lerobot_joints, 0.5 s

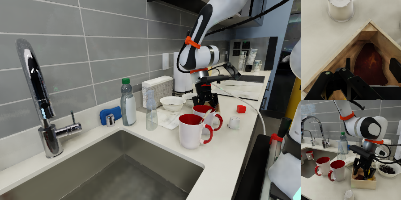R joints -28 20 -4 -132 0 125 -7, 335 -221 196, -38 22 -90, 44 90 3, 68. Camera 94 462 519, 64 -69 -33, -74 -67 -4
{"j1.pos": -28.3, "j2.pos": 20.0, "j3.pos": -3.6, "j4.pos": -131.6, "j5.pos": 0.0, "j6.pos": 125.0, "j7.pos": -6.9, "grip.pos": 76}

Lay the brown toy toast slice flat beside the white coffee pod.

{"j1.pos": -28.2, "j2.pos": 21.7, "j3.pos": -3.6, "j4.pos": -131.5, "j5.pos": -0.1, "j6.pos": 127.0, "j7.pos": -6.7, "grip.pos": 75}
